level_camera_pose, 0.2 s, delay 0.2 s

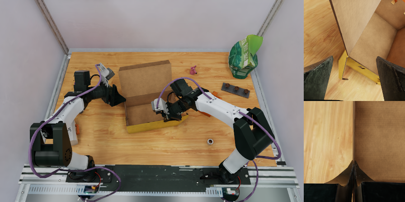R 53 867 395, -66 74 -12, -18 0 98, 2. L -163 816 503, 79 43 44, 59 -33 -73, 74. Camera 956, -1 87 50, 100 1 0
R513717349434574488482500598002 L459704376579543544559467427074

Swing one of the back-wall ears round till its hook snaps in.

R513717349434574488482500598000 L459707373551561561583485446088
